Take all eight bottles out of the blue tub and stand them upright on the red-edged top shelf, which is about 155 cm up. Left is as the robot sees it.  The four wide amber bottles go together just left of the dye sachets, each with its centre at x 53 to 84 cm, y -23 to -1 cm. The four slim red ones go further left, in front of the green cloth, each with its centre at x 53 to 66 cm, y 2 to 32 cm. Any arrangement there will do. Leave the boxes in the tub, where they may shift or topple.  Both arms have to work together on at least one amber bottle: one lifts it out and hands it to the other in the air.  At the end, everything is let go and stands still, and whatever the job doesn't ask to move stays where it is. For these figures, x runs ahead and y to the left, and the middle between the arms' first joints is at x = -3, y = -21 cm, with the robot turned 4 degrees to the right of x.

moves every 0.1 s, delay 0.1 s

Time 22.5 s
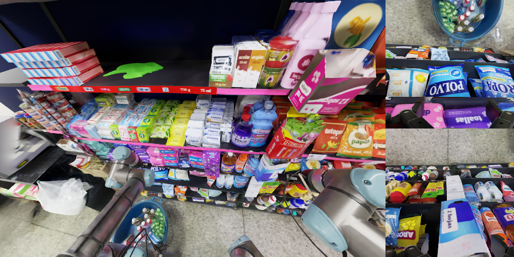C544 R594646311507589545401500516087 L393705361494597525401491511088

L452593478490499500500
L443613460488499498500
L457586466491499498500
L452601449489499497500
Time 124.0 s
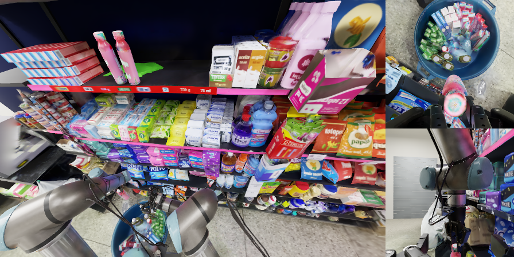C544 R393719320404500529529500596087 L329754345500600500406500466033

L541385499500515500490
L547378490500517500490
L539403490500513500490
L541405482500513500490
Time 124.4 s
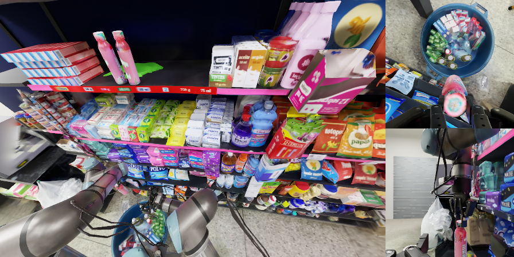C544 R393719320404500529529500596087 L339727344500600500403500478033

L541410476500513500490
L542412471501513500490
L541417467501513500490
L537428467501511500490
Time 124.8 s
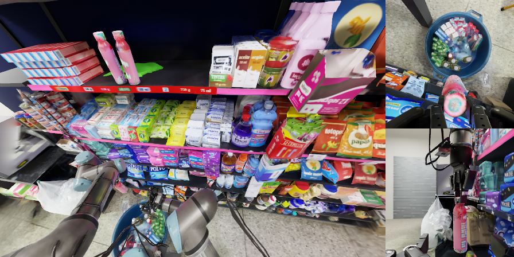C544 R393719320404500529529500596087 L348706338500600500401500488033

L530442471500509500490
L522458478500507500490
L514473485500505500490
L509484492
